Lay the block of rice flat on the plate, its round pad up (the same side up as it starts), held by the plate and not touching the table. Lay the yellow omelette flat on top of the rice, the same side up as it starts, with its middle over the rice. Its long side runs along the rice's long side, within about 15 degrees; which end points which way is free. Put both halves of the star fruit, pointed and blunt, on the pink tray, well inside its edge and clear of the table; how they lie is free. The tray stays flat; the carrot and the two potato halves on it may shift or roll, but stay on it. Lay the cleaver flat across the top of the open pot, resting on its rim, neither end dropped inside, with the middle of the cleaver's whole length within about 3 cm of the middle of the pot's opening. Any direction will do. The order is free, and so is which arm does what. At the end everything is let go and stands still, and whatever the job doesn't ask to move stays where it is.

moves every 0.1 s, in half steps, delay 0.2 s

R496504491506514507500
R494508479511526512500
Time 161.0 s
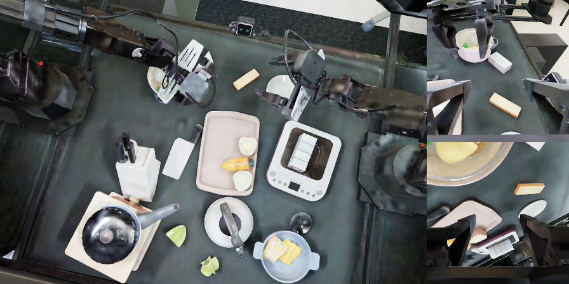C579 R496670315561579491557464574061 L530657322420538545457515411061

R494508473513536516500
R498504472515538513500
R498502472515538513500
R498502472515538515500
R501500473515540515500
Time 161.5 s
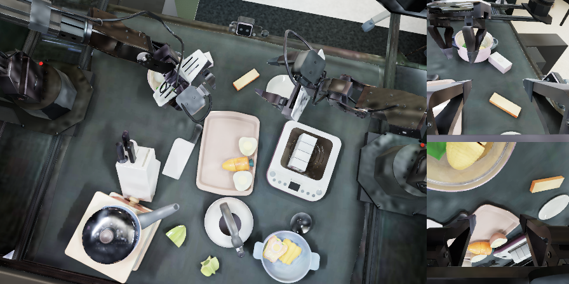C579 R493673310549586486575466557061 L530657322420538545457515411061

R499502474515540513500
R499500474515538513468
R498502472515538513468
R498500472515538513480
R499500474515540513500
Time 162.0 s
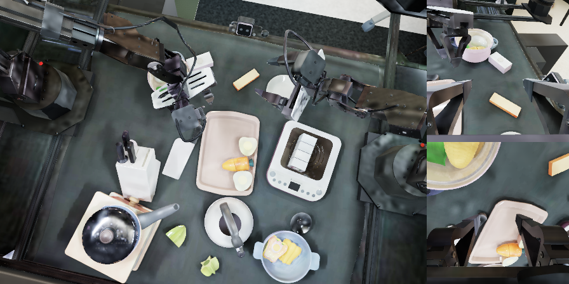C579 R490676303533593484592472528042 L530657322420538545457515411061

R499498476515540513500
R499500476515538515500
R499500474515538515500
R499498474515538513500
R499498474515540513500
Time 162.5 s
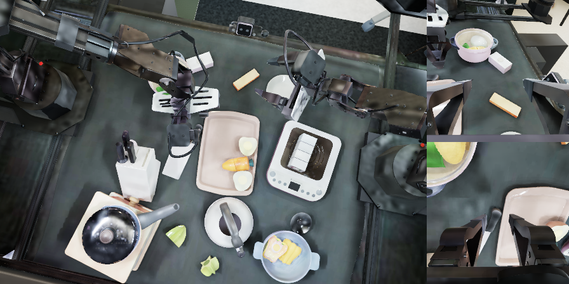C579 R488678298517598487598483497031 L530657322420538545457515411061

R499498476515538513500
R501496484512526508500
R503496487507518505500
R504496489505514503500
R503496487505514503500
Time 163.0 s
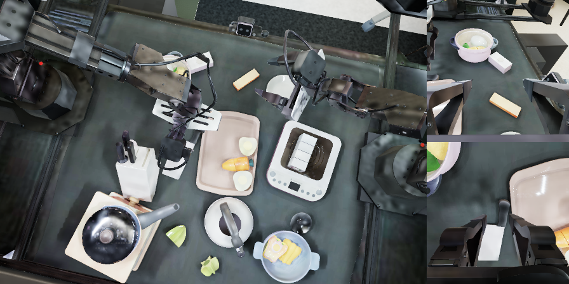C579 R485679293504600494595494471031 L530657322420538545457515411061

R503496483505514503500
R501498484505514503500
R503496487504510501500
R507494493502506500500
R508492498
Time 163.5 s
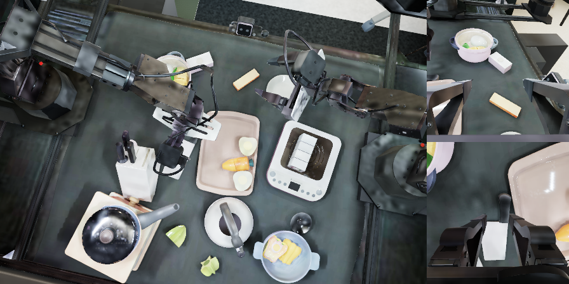C579 R484681290500600498592500462031 L530657322420538545457515411061

R508492500
R508492500
R508490500
R506492501
R502496502
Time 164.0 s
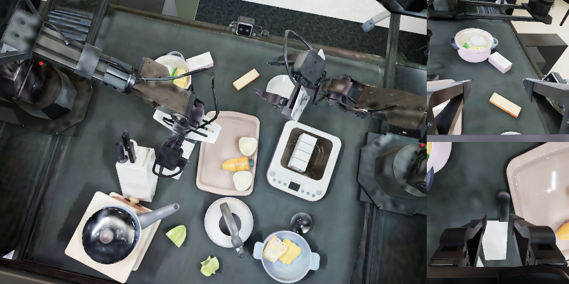C579 R485680289499600498592500460031 L530657322420538545457515411061

R502496502
hold
R494512489
R488526480500500502500
R486524482
R485534487
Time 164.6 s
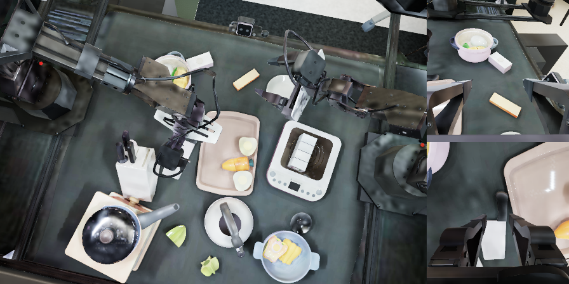C579 R485680288500600498592499460031 L530657322420538545457515411061

R488538492
R487538495
R487536497
R487532499
R487530499
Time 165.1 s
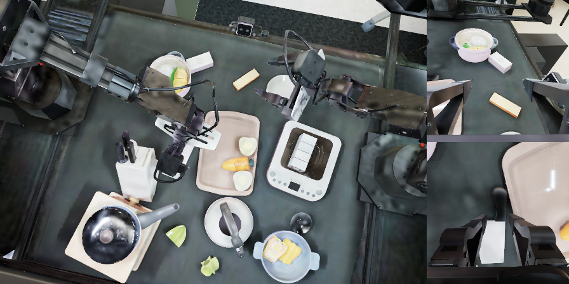C579 R485685286500600498591499459031 L530657322420538545457515411061

R487526499
R488526500
R492522500
R496520499500498502500
R494514499
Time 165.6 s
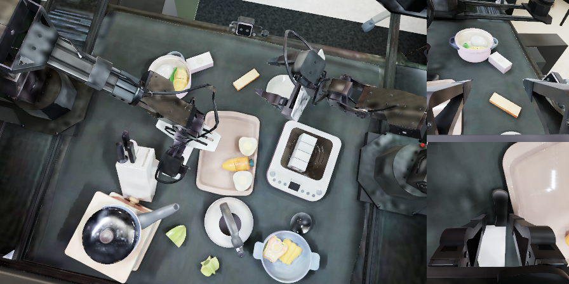C579 R485689286500600498591499459031 L530657322420538545457515411061

R494510499
R492508500
R492508500
R492508500
R492508500
R492508500
R492506500
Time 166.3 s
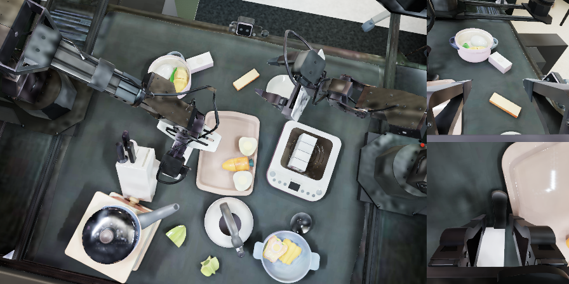C579 R485691286500600498592499460031 L530657322420538545457515411061

R496502501
hold
hold
hold
R500500500500500500476
R500500500500500500476
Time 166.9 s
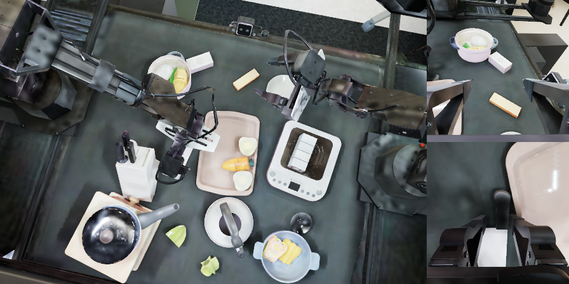C579 R484691286499600498592500460031 L530657322420538545457515411061

R500500500500500500486
R500500500500500500490
R500500500500500500490
R500500500500500500490
R509476504
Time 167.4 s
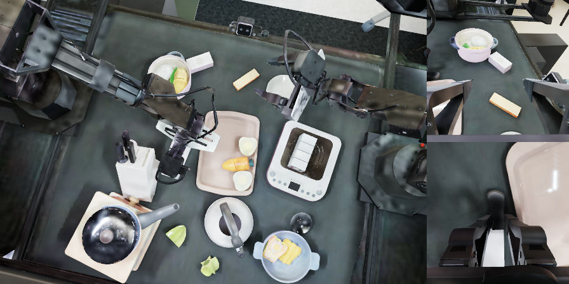C579 R484691286499600498592500460017 L530657322420538545457515411061

R517450511500500498490
R523430512
R530416514499498494490
R527416513499498494490
R525418511
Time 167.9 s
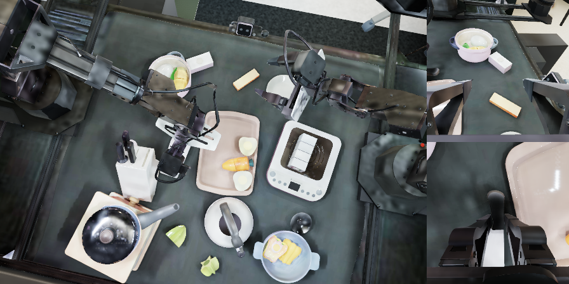C579 R484686287497600499592502460017 L530657322420538545457515411061

R520440508
R516462507
R513476505
R513478503499500494490
R513480503
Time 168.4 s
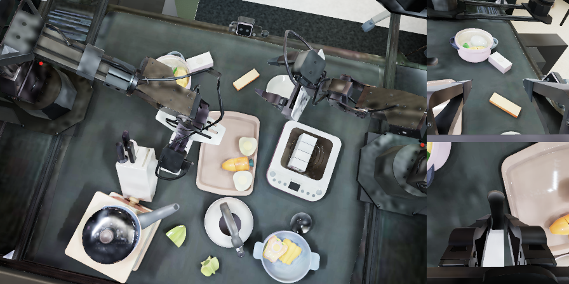C579 R486677288497600499592502460017 L530657322420538545457515411061

R513480503499502494490
R511486504
R507492503
R504496501
hold
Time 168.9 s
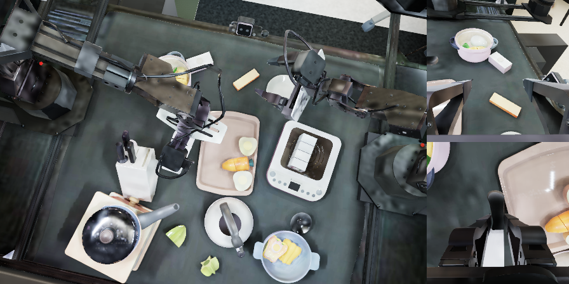C579 R488675288499600499592500460017 L530657322420538545457515411061

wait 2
R495488527500484500490
R491478555500470500490
R490484551500472500490
R482492559500472502490
R474498563501468504490
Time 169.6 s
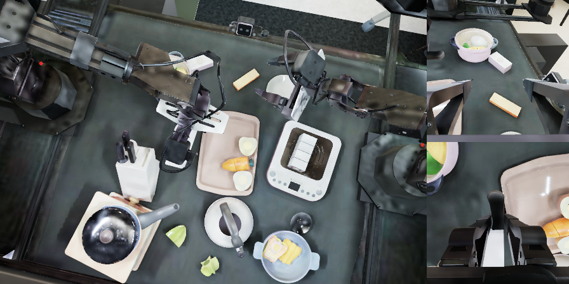C579 R488671293501600498595498469017 L530657322420538545457515411061

R478502553499472504490
R476504560499470504490
R471506565499466504490
R474506552500472502490
R471506557500470502490
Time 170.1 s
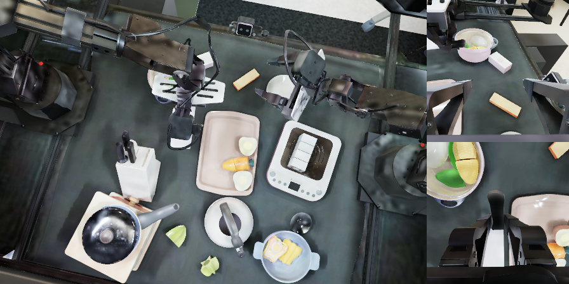C579 R486669306501600499599498489017 L530657322420538545457515411061

R468508562501466504490
R469508549499472504490
R467510556499470504490
R461510559498468502490
R467512548498472502490
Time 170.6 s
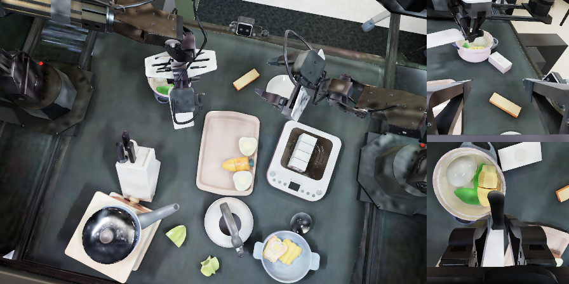C579 R481668319502600499599498512017 L530657322420538545457515411061

R463516547498472502490
R461518541499472504490
R461516541499472504490
R473514528499480504490
R477524517499490504490
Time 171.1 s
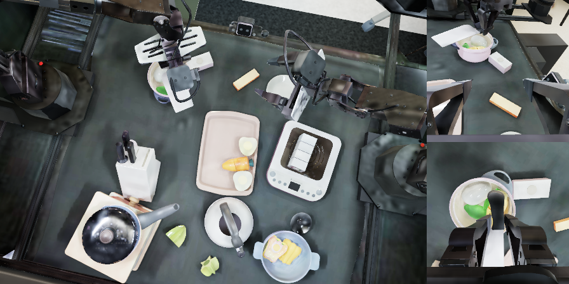C579 R475668330502600499595498533017 L530657322420538545457515411061

R477532509499494504490
R479534508
R479532508498494502490
R483530508
R483528506
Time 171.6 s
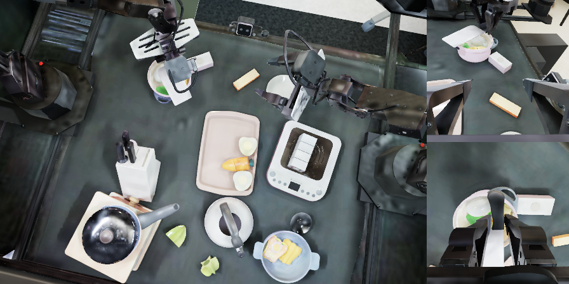C579 R472671335502600500592498540017 L530657322420538545457515411061

R485528505
R482528504499496504490
R484526503499496504490
R486524501499498506490
R487520499499498506490
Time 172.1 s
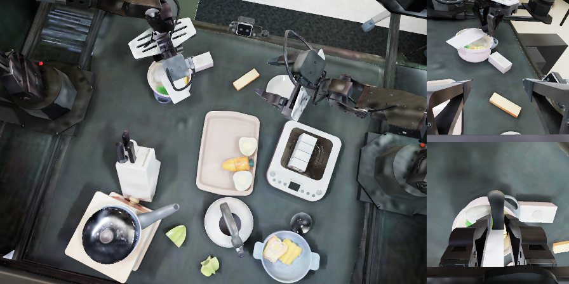C579 R470674337504600500591497541017 L530657322420538545457515411061

R489518496497498507490
R489518496497498507490
R489518496497498507490
R489518496497498507490
R491516496
R493512497
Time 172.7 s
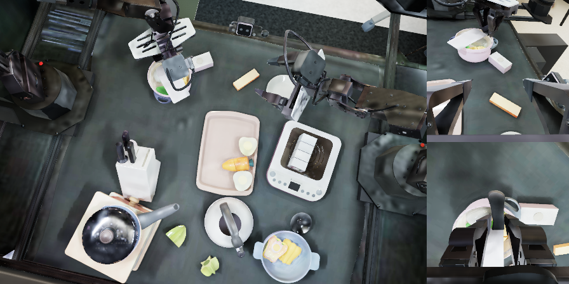C579 R470675337503600500591497541017 L530657322420538545457515411061

R496506499
hold
hold
hold
hold
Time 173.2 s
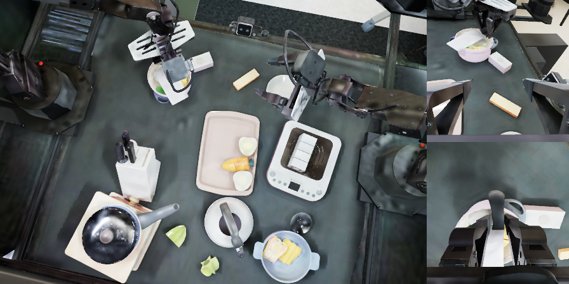C579 R469677337501600499591500542017 L530657322420538545457515411061

R500500500500500500518
R500500500500500500518
R500500500500500500514
hold
hold
hold
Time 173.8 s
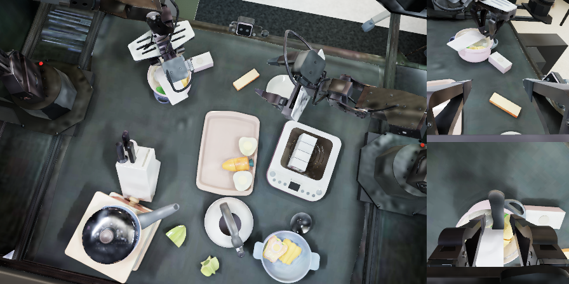C579 R469677337501600499591500542033 L530657322420538545457515411061

hold
R505472483502498500500
R508446468
R515434446502498500500
R525436434504498497500
R522456448
R522458447503500495500
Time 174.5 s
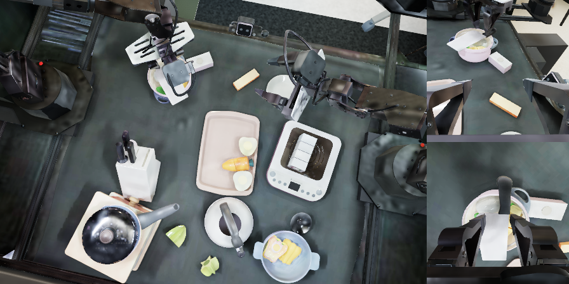C579 R469671331498600499589502546033 L530657322420538545457515411061

R522456440503496495500
R520460447
R520460441503500495500
R522456436504498497500
R520462447
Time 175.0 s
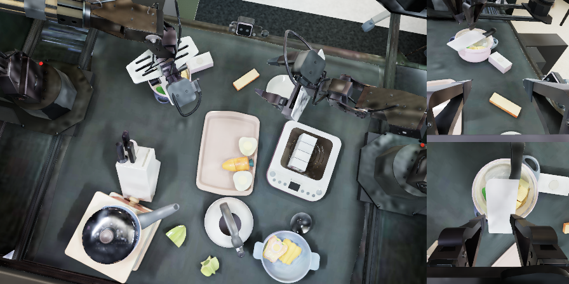C579 R471665319496600501587503549033 L530657322420538545457515411061

R520466441502500498500
R522466436504496497500
R518472441
R517470433502500498500
R520470430502496498500
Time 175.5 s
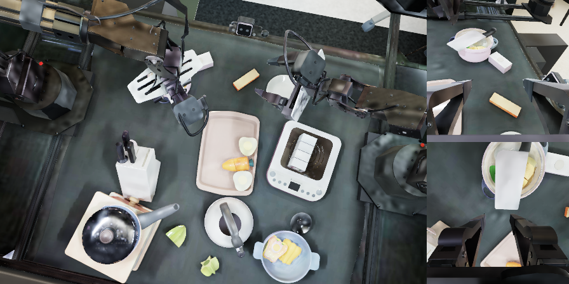C579 R473659307496600503585502553033 L530657322420538545457515411061

R518472437
R518472431502500498500
R520470427502498500500
R518470429502498498500
R517472423502498498528
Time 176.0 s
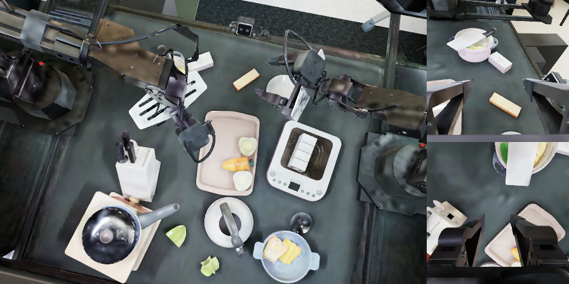C579 R476655294495600504583502556033 L530657322420538545457515411061

R516472421502496498528
R516472419502498498517
R515472415502498498500
R515474413502496498500
R514474411502496498500
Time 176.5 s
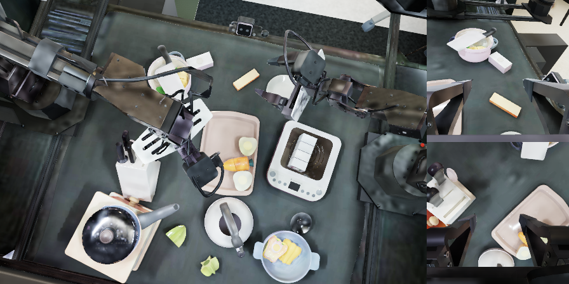C579 R478651278493600507580502560060 L530657322420538545457515411061

R511478436
R511480436500498498500
R511482426500496498500
R510480412502496498500
R503482428
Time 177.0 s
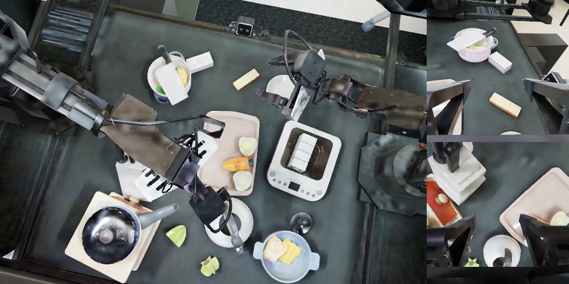C579 R480649264491599508577502564060 L530657322420538545457515411061

R505486427499500496500
R507488423499496496500
R507490413499494496500
R502490428
R500496431499500496500
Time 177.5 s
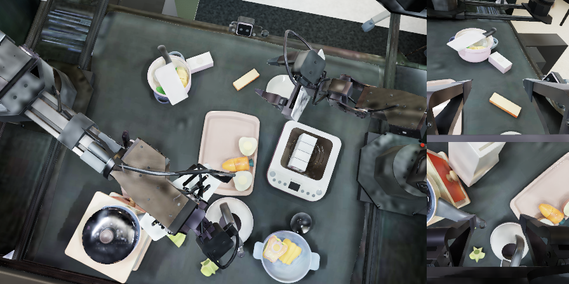C579 R481649249490599510574501567060 L530657322420538545457515411061

R502504428499496496500
R499514416500496498500
R496504433
R493516444499498496500
R494532450499496496500
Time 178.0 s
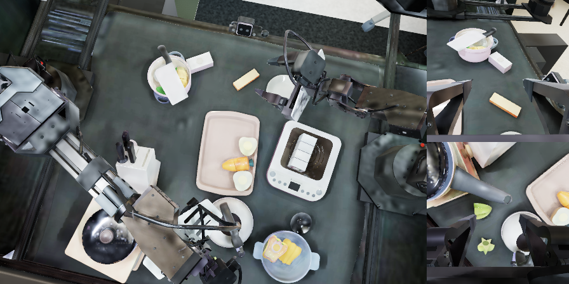C579 R481654234488599512572500570060 L530657322420538545457515411061

R493542448499496496500
R493528457
R492524469
R494520481497500495500
R495524487
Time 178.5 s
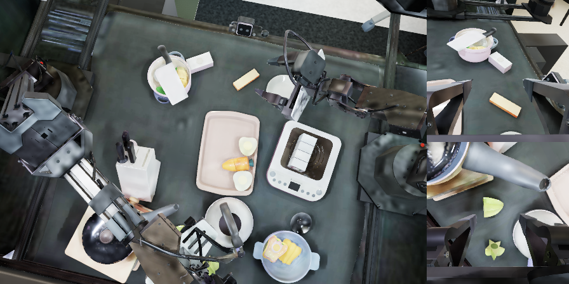C579 R479664226486598514569499572060 L530657322420538545457515411061

R494518491
R494514491
R494508491
R494504491
R494504491
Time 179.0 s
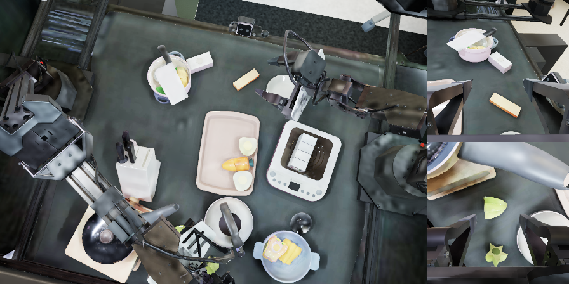C579 R479671225487598514569499573060 L530657322420538545457515411061

R494502489
R494502491
R494498491
R496492491
R496488491
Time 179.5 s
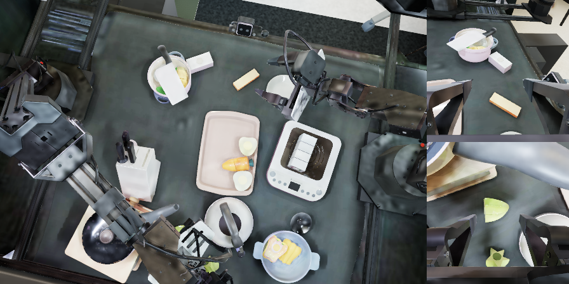C579 R478675225487598514569499573060 L530657322420538545457515411061

R496486491
R498486492
R496486491
R498486492
R499486496
R502486498
R502488500
